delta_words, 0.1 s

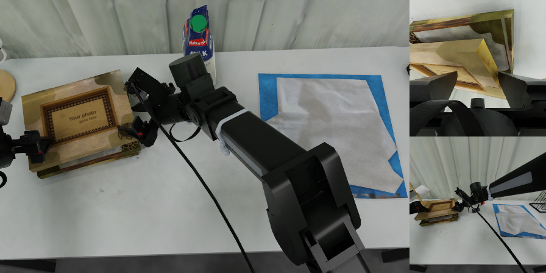R -169 609 340, -88 46 7, -24 -32 -92, 67. L -354 601 284, 26 75 60, -96 28 7, 64. Camera 702, -2 90 44, 100 2 0

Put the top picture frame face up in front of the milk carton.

R up 20 near 39 tipnear 1 ccw 4 tipleft 3 close 1 L right 61 up 12 near 5 tipaway 2 cw 9 tipright 6 close 1
